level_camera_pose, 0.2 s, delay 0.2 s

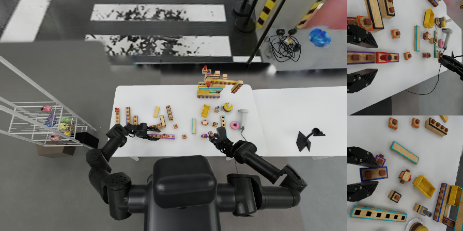R 278 1246 330, -20 81 56, 94 0 34, 32. L -119 1272 344, 81 59 -3, -4 0 -100, 48. Camera 1337, -1 93 37, 100 1 0
R569812332480581556594500534032 L470818336581559497496500400048

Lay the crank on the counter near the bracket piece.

R577815320485581557597500526000 L470818336581559497496500400050
